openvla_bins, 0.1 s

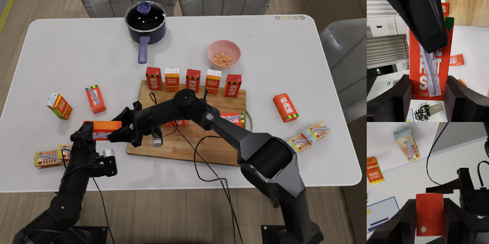R -192 25 726, -93 32 19, 10 71 -70, 29. L -251 29 709, -2 -72 70, -13 69 71, 41. Camera 863, 0 -43 -90

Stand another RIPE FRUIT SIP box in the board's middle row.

128 128 128 129 127 128 56 128 129 127 129 129 129 229
